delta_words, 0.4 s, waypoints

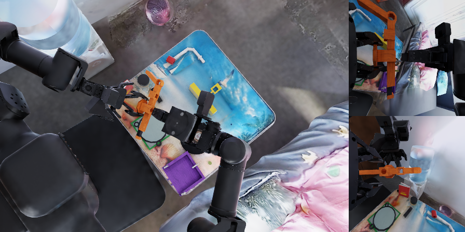R -51 1135 143, -74 55 40, 55 83 -12, 50. L -113 1179 176, 84 48 -24, -35 16 -92, 50. Camera 1497, 0 99 12, 100 0 0

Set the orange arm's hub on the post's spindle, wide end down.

R left 7 up 2 away 4 tipaway 3 ccw 3 tipleft 1 close 1 L right 0 tipaway 0 close 43
